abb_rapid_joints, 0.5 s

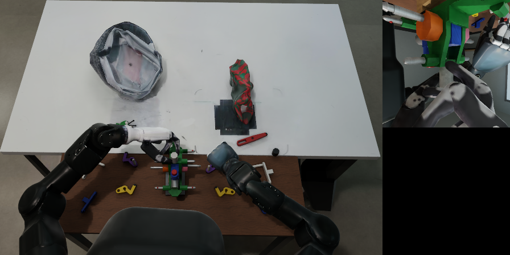R joints -48 -33 50 -6 -54 12 51, 478 -117 44, -15 23 -96, 73 68 5, 29, tips -74 88 152, -81 138 161, -83 101 130, -110 121 131, -96 103 84. L joints -58 33 -39 12 -10 8 -48, 445 26 171, -63 -72 -27, 75 -66 1, 20, tips 65 99 154, 69 142 159, 74 111 130, 101 133 132, 88 112 84. Camera 28 -40 1102, 49 2 -87, 5 -100 1
T_ROB_R: MoveAbsJ [-47.8,-32.6,50.1,-6.5,-53.8,12.5,50.7], vmax, fine, tool0;
T_ROB_R: g_MoveTo 29.1;
T_ROB_R: Set_thumb [-74.5,88.1,151.7];
T_ROB_R: Set_index [-80.7,137.7,161.1];
T_ROB_R: Set_middle [-82.8,101.5,129.6];
T_ROB_R: Set_ring [-110.3,120.9,130.8];
T_ROB_R: Set_little [-96.5,103.3,84.4];
T_ROB_L: MoveAbsJ [-57.7,32.7,-39.4,11.9,-9.9,8.0,-47.8], vmax, fine, tool0;
T_ROB_L: g_MoveTo 20.0;
T_ROB_L: Set_thumb [65.0,99.1,153.8];
T_ROB_L: Set_index [68.8,142.4,158.7];
T_ROB_L: Set_middle [73.8,110.9,130.0];
T_ROB_L: Set_ring [101.2,132.7,132.2];
T_ROB_L: Set_little [88.4,111.7,83.6];

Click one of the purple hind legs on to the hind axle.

T_ROB_R: MoveAbsJ [-49.9,-28.2,49.8,-1.1,-55.6,11.7,52.9], vmax, fine, tool0;
T_ROB_R: g_MoveTo 35.8;
T_ROB_R: Set_thumb [-74.4,88.5,151.6];
T_ROB_R: Set_index [-80.6,137.2,161.0];
T_ROB_L: MoveAbsJ [-57.8,32.7,-39.8,11.9,-9.7,8.5,-48.1], vmax, fine, tool0;
T_ROB_L: g_MoveTo 0.0;
T_ROB_L: Set_thumb [65.1,99.1,153.8];
T_ROB_L: Set_index [68.8,142.1,158.6];
T_ROB_L: Set_middle [73.7,110.9,130.0];
